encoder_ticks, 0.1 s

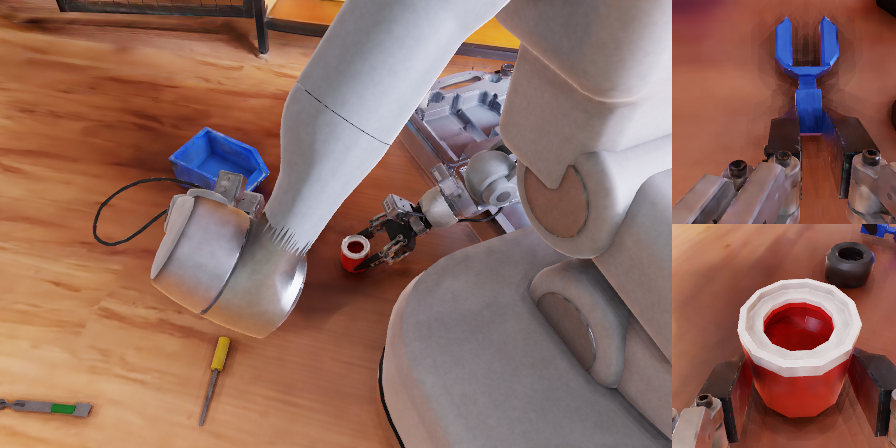R joints -34 75 -77 59 33 17 -1, 236 191 25, 13 85 -51, 99 -14 1, 52. L joints 77 -47 -14 -71 -13 7 31, 347 344 19, 43 -36 -82, -64 -77 0, 14. Camera -350 484 867, 60 -26 -75, -40 -92 0
1665,2903,1175,2725,2423,2243,2037,52,2920,1510,1884,1237,1903,2132,2406,14

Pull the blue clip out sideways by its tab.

1660,2912,1175,2706,2422,2258,2034,11,2918,1505,1884,1241,1903,2132,2401,0
